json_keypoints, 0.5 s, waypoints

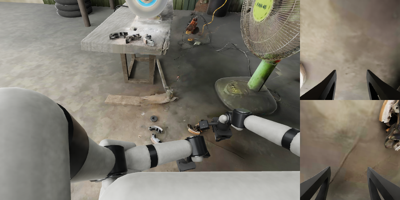R 465 -289 90, 0 0 -100, 100 -4 0, 52. L 324 -87 71, 0 0 -100, -98 -20 0, 42. Base. Camera 64 61 775, 69 -1 -72, -1 -100 0
{"right": {"points": [464.8, -288.5, 210.3, 429.6, -287.3, 90.2, 501.2, -290.5, 90.5]}, "left": {"points": [324.4, -86.2, 191.1, 293.8, -92.8, 71.1, 354.7, -80.2, 71.0]}, "base": [0.0, 0.0, 0.000]}

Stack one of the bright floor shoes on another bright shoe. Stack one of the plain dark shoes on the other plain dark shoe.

{"right": {"points": [465.1, -290.8, 210.1, 429.4, -288.1, 89.9, 502.5, -291.8, 90.4]}, "left": {"points": [325.0, -85.4, 191.2, 293.7, -92.9, 71.4, 355.7, -79.9, 71.1]}, "base": [24.7, 5.1, -0.011]}
